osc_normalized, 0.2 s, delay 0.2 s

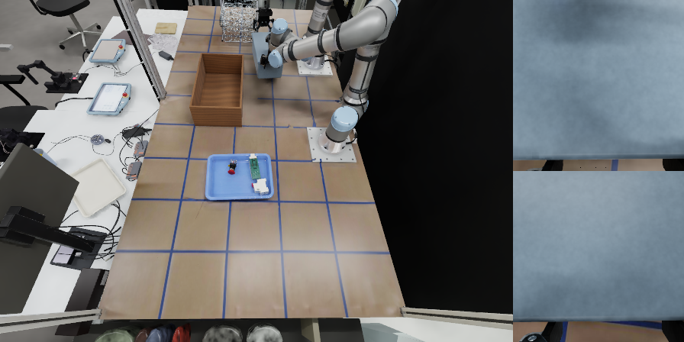R 378 -463 139, -5 32 -95, 99 13 0, 88. L 336 -126 136, 3 -31 -95, -99 -13 1, 88. Camera 468 1133 999, -4 -50 -86, -100 0 4

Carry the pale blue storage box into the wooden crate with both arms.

[0.038, 0.065, 0.160, -0.008, -0.009, -0.039, -1.00, 0.093, 0.069, 0.159, 0.000, 0.001, -0.038, -1.00]
